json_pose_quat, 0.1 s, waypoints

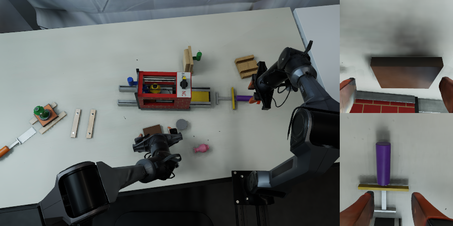R 301 -355 98, 3 14 -99, -99 16 0, 35. L 223 0 24, 61 6 -79, -12 99 -2, 90. Camera 6 -2 869, 32 -7 -94, -14 -99 2
{"right": {"position": [0.301, -0.355, 0.098], "rotation": [0.055, -0.648, 0.758, 0.044], "gripper": 0.035}, "left": {"position": [0.223, 0.000, 0.024], "rotation": [0.326, -0.059, 0.943, 0.009], "gripper": 0.090}}

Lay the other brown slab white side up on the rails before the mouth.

{"right": {"position": [0.301, -0.354, 0.098], "rotation": [0.051, -0.647, 0.759, 0.044]}, "left": {"position": [0.225, 0.006, 0.017], "rotation": [0.323, -0.071, 0.943, 0.022]}}
